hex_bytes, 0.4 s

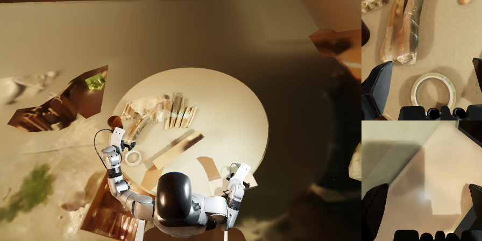R 306 1154 368, 44 78 44, 78 -9 -62, 84. L -308 1005 535, 29 62 73, 94 -4 -34, 84. Camera 1171, -2 83 55, 100 2 0

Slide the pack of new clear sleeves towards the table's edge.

9067FB6D385C915652000800800800800800800000
